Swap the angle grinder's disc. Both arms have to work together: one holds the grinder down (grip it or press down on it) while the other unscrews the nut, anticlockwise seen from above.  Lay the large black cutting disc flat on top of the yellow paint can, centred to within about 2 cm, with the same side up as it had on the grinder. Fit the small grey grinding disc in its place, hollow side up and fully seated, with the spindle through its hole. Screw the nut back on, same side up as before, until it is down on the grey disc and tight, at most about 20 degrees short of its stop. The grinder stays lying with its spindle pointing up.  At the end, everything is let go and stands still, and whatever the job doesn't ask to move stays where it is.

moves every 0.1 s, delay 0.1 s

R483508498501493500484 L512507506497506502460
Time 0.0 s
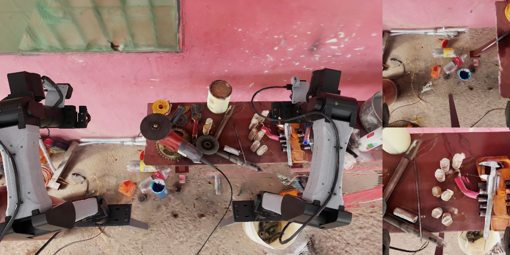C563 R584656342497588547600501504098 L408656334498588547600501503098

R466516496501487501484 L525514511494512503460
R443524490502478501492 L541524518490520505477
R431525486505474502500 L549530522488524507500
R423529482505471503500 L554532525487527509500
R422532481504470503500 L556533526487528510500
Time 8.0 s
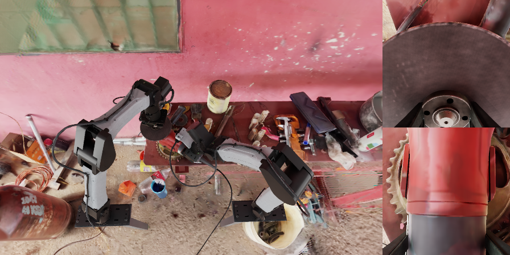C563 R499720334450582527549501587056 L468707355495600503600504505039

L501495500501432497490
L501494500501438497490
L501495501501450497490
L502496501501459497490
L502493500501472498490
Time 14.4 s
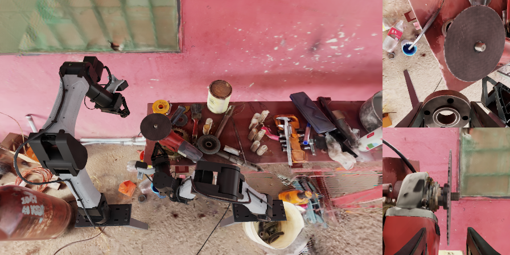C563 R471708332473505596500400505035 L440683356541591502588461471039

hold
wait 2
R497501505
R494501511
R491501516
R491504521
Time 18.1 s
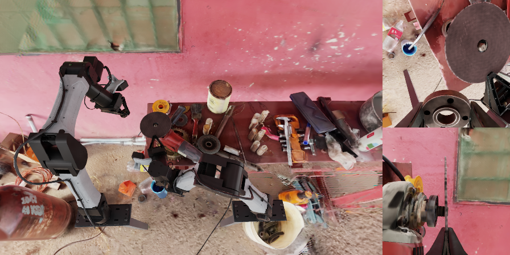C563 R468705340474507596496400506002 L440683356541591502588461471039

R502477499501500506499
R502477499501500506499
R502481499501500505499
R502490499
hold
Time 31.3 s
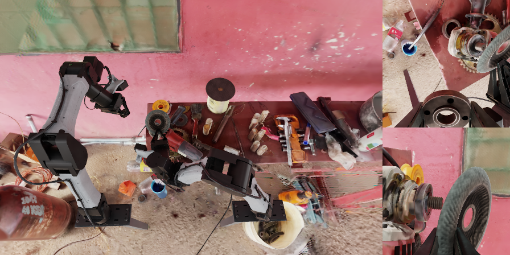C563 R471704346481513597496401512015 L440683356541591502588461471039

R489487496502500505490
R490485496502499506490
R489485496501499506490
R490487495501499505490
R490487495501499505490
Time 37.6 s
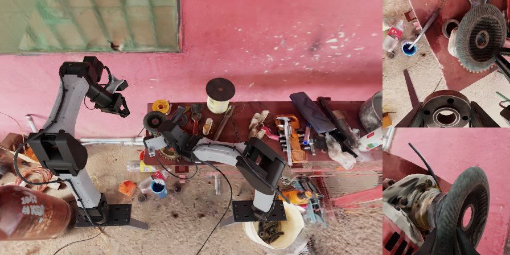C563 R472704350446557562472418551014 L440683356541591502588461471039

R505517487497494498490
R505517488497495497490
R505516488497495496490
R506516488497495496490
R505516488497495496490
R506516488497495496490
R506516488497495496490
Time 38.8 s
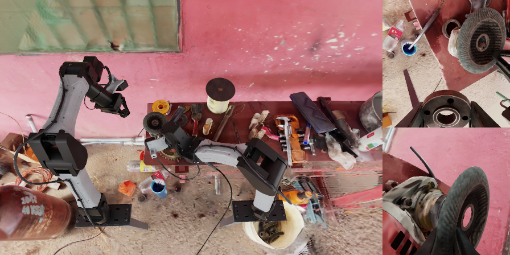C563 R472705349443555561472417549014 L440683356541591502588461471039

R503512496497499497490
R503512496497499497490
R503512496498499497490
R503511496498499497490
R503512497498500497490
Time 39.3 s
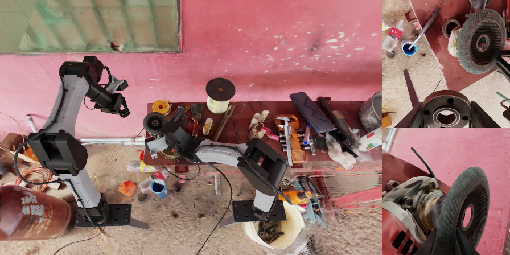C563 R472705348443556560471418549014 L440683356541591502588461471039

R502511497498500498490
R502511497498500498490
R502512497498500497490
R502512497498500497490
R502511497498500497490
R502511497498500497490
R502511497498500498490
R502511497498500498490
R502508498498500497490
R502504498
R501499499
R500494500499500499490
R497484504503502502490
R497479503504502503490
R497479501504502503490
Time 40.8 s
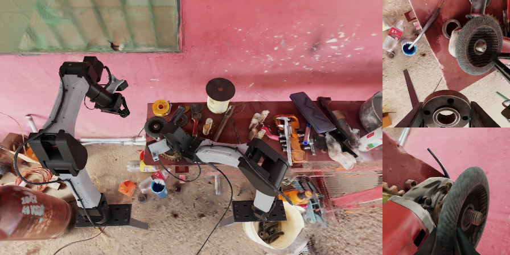C563 R474708346444561556466422552014 L440683356541591502588461471039

R498479499504502503490
R498480500504502503490
R498480500504502503490
R497480500504502503490
R497480500504502503490
R497480501504502503490
R497480501504502503490
R497480501504502504490
R497481503504502504490
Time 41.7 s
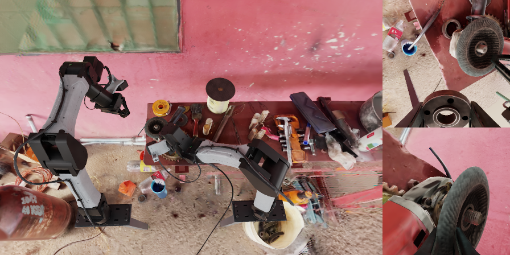C563 R474707345445562556465422552014 L440683356541591502588461471039

R498483504503502504490
R497484504503502504490
R497485504503502504490
R498488504502501503490
R498491504501501503490
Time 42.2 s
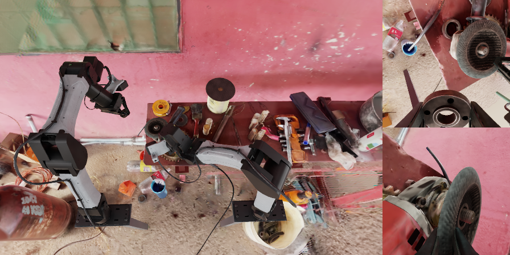C563 R474705344444560558466421550012 L440683356541591502588461471039

R498494504
R499497503
R499498503
R499498503
R499498503
R499498503
R499498503
R498498502
R498498501
R498498501
R498499501
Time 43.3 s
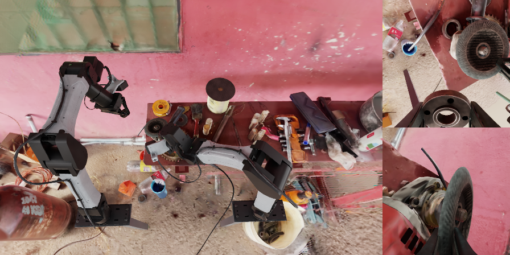C563 R473704344444559558468420550011 L440683356541591502588461471039

hold
hold
R501504499
R502507498
R503508498
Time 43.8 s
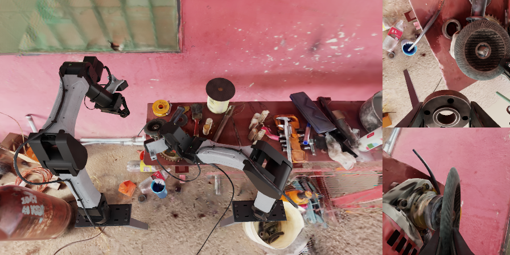C563 R472701345443557559470418549009 L440683356541591502588461471039

R503508498
R502505498
R502502498
R502496499500500499492
R501491500
R500486500502502501492
R499483500504504502493
R497481501509511504493
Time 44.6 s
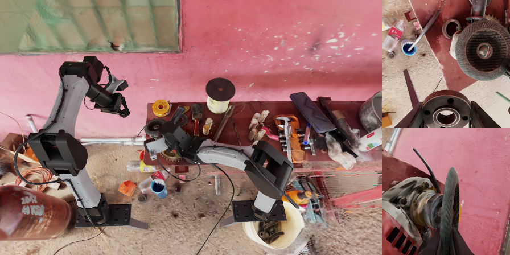C563 R473701345444558559469419550008 L440683356541591502588461472039

R495479501514517506493
R495481501520525508493
R497490503523532509493
R504509504521535506493
R510520504519536504493
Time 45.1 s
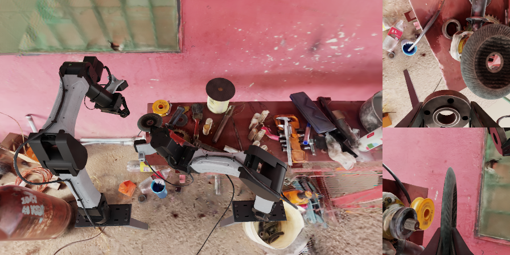C563 R466694343454534582491406534008 L440683356541591502588461472039

R513517505516531503493
R513512505513526503493
R510506505509518503493
R506503504506512503493
R502500502504507502493
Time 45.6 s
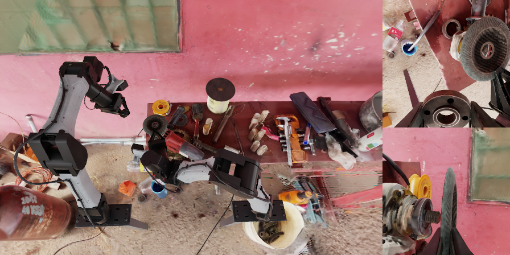C563 R469701344477521595499402521008 L440683356541591502588461472039

R499499500503505502493
R498499499502503501493
R497499499502503501493
R497499499502502501493
R496498499502502502493
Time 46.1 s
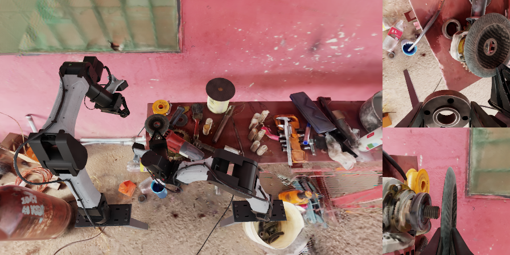C563 R470701345479519596501402520008 L440683356541591502588461472039

R497500498
R498500499
hold
hold
hold
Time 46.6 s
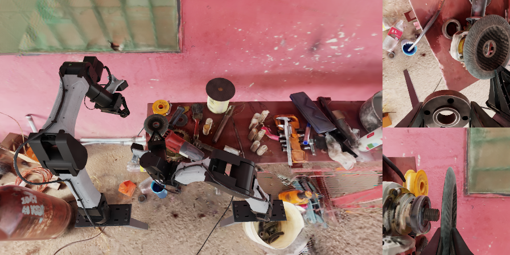C563 R469701344480518596502402518008 L440683356541591502588461472039

hold
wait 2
R500502499502500499493
R499503497503500500493
R501507495504500498493
R503510494505500497493
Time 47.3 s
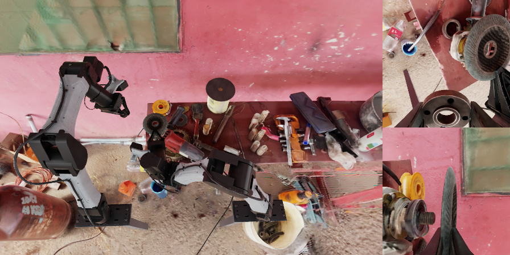C563 R467700344480513597506401515008 L440683356541591502588461472039

R505510495503500496493
R508513497501500493493
R508513498500500493493
R508513498499500494493
R507513498499500494493
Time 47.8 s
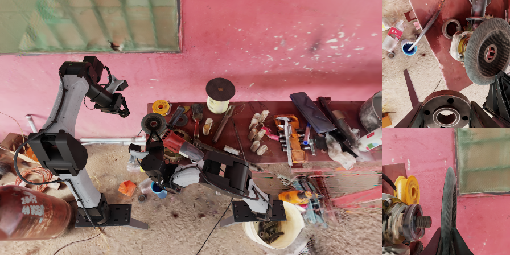C563 R467699344480509598507401511008 L440683356541591502588461472039

R507513498499500495493
R506511498499500496493
R504507498
R501503499
hold
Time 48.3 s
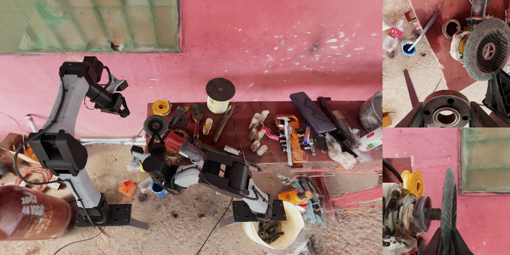C563 R469702343481511597502401512008 L440683356541591502588461472039

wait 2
R500501500
R501502499
R501505499
R501507499
R501508500
R500508501
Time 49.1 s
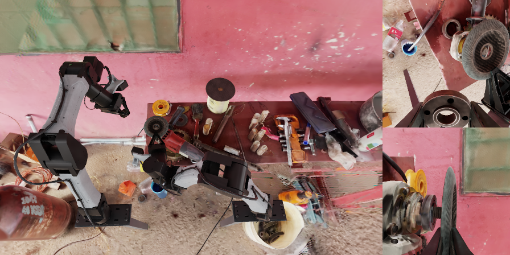C563 R469705343481512597501401512008 L440683356541591502588461472039

R500508501
R500508501
R500507501
R500506501
R500504501
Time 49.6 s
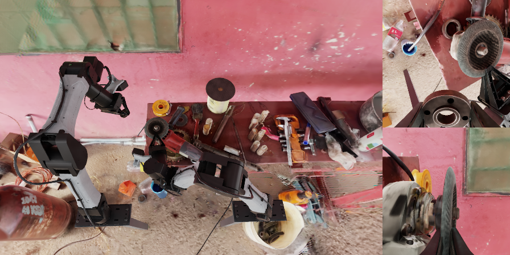C563 R469707343481512597502401512008 L440683356541591502588461472039

R500504500
R500503501
R500503501
R500503500
R500503500
R500503500
R500503500
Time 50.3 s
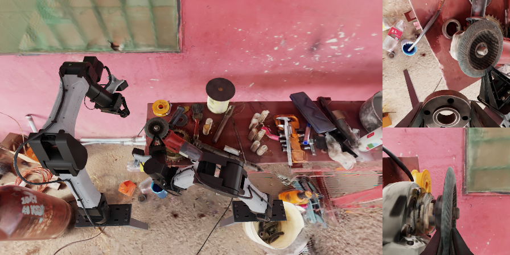C563 R469707343481511597503401512008 L440683356541591502588461472039

R500503500
R500503500
R500503501
R500503501
R500503500
R500502500500499499514
R500501500500499499512
R502500494500499499509
R503494487
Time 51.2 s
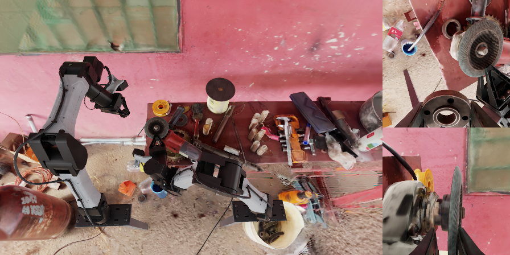C563 R469709343481512597502401512019 L440683356541591502588461472039

R505491478500499501500 L506501500495492503490
R506487471499498502500 L512503499490484505490
R507481469494495505540 L519504498485472509490
R507468476490494511540 L525505499481463512490
R512454490481494522540 L527506500481454515490
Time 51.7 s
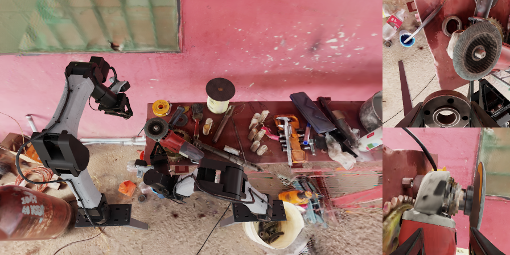C563 R473714333478521595490402519058 L446683354535594498594465494039

R515451497473492529524 L526509502482449517490
R521461502462494534513 L525513502483445518490
R526472507454497535500 L524513502486443519490
R527480505447502536500 L523513503490441520490
R524483500443505536500 L523512504494440520490
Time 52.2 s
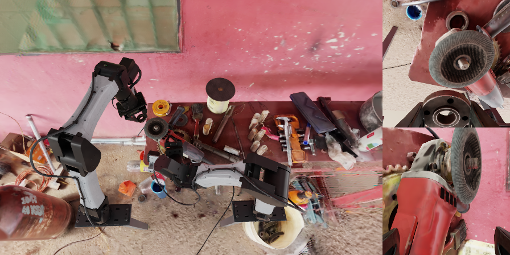C563 R488706334470556577510421561082 L459685351517598495584488554039

R520487495442510536500 L521514506498443518490
R514486494443513536500 L518516507500447517490
R505484492451514534500 L511517508502457514490
R501485492458513530500 L507517509503466511490
R492479491474507524500 L502513509503478508490
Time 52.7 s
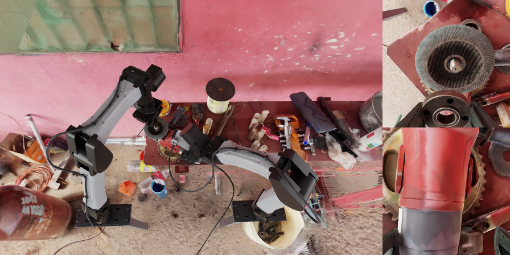C563 R504714334464587534545484588082 L468689350502600498542501591039

R486473495487502519500 L499512507501487507490
R485472498496499514500 L498512505500494506490
R487472501500499511500 L499511505500497505490
R490472504502499509500 L500510504500499504490
R491473505503500508500 L500510504500500504490
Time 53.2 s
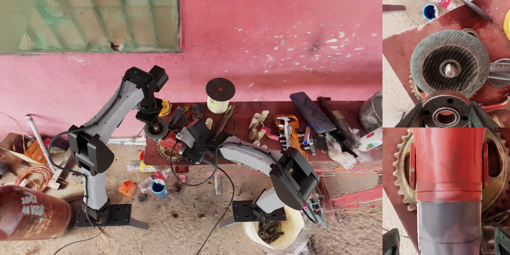C563 R502714331456587523548501588082 L467690351499600500531501595039

R492474506504500507500 L500509503499501503490
R495481504503500505500 L500506502
R498491503 L500502501
hold
hold
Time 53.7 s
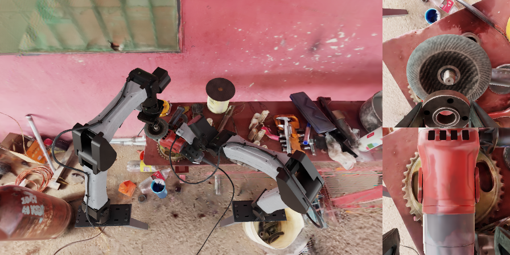C563 R500708333450583526548501588082 L467692352496600499531503595039

hold
hold
hold
hold
L501498501
L501498501
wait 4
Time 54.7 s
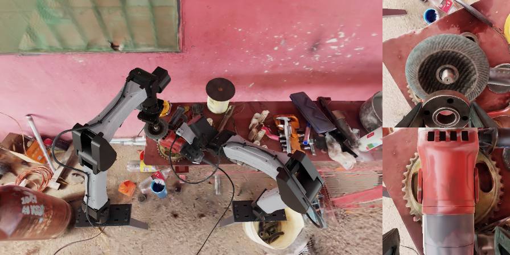C563 R500707333450583526548501588082 L467692352496600499532502595039

hold
R501510500 L500505500501499500490
R501520501500499500500 L500510500501497500490
R503531500 L499516498500496501490
R509547495497498496500 L496519494498495501490
R511548490495497494500 L495517494499495501490
R510541490496497495500 L495515493499495501490
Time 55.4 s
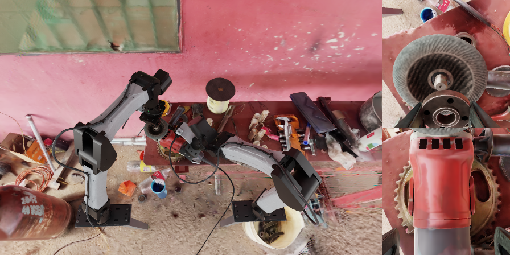C563 R499713336448580529549500587082 L468698354497600500530501595039

R508528491497498496500 L495511493499496501490
R508522491497498496500 L495508494500496501490
R508519491497498496500 L495505494500497500490
R508519491497498496500 L495504494
R508519491497498496491 L495501494
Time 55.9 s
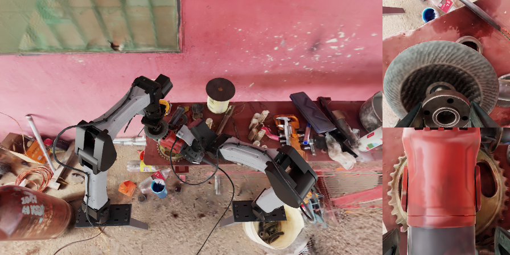C563 R499715335448580529548500588082 L468703353496600499529502596039

R508519491497498496491 L495499494
R506515493497499497494 L495497494
R503508496 L495497495
R500503498 L495496495
L495496495
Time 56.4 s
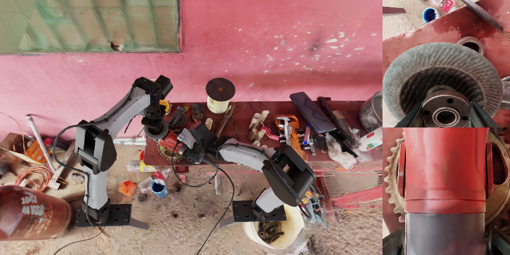C563 R501720333450583526547501588073 L468704353496600499529503596039

R500501499500500500460 L497496496
R500501499500500500460 L498496498
R500501499500500500460 L499498499
R500501499500500500460
R500501499500500500460
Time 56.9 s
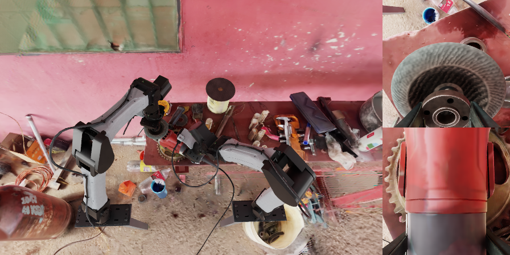C563 R501720333450583526547501588056 L467702352496600499527502596039

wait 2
R500502500 L498501501500502501490
R500502500 L497502503501504501490
R500502500 L497504503500508501490
R500502500 L497505502500513501490
R500502500 L497506502500519501490
R500502500 L497506501500522501490
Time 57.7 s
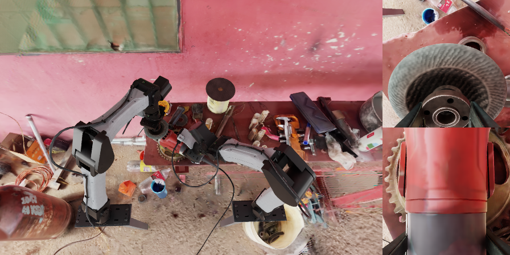C563 R501720333450583526547501588056 L468704352496600500535501594039

R500502500 L497505501500525502490
R500502500 L497505501499526502490
R500502500 L497506500499526502490
R500502500 L497507500499527502490
R500502500 L498506500499528502490
